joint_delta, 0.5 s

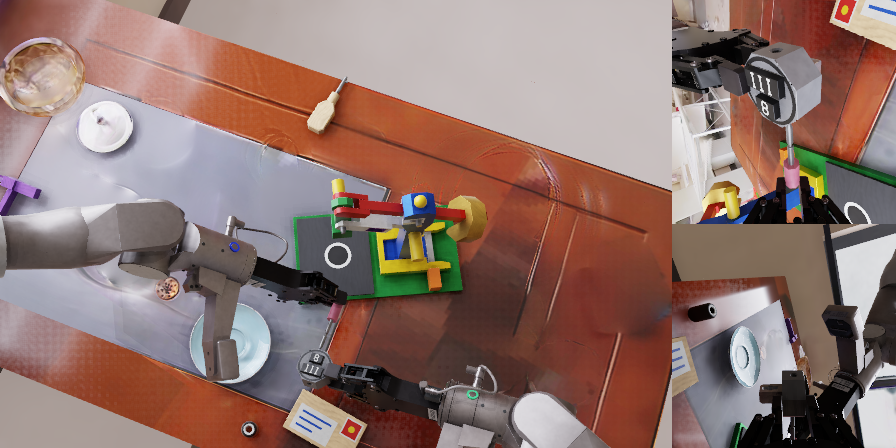R joints 52 57 -101 -101 -45 -35 -21, 248 1 142, -6 97 -22, 24 23 94, 22. L joints -67 57 107 -102 34 -22 0, 348 38 115, 13 -82 -56, -16 54 -83, 12. Camera 149 -37 1093, 29 11 -95, 35 -94 0

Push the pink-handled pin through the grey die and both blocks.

R500500500500500500500486 L499497499494493504493488
